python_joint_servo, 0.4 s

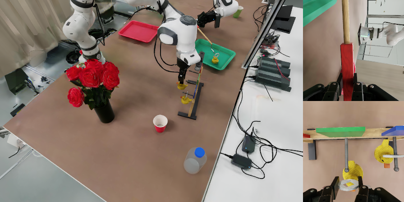R joints 14 27 -12 -102 8 132 -12, 666 -482 155, 6 0 -100, 19 -98 1, 38. L joints -5 58 -14 -74 -47 81 40, 496 159 137, -69 -68 -23, -10 -22 97, 21. Camera 860 -1144 865, -31 50 -81, 87 50 -3
right.servo_j([0.251, 0.471, -0.218, -1.787, 0.132, 2.299, -0.202])
right.gripper.move(0.038)
left.servo_j([-0.088, 1.008, -0.253, -1.286, -0.828, 1.412, 0.695])
left.gripper.move(0.021)

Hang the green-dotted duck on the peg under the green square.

right.servo_j([0.242, 0.492, -0.213, -1.751, 0.138, 2.264, -0.202])
right.gripper.move(0.000)
left.gripper.move(0.000)
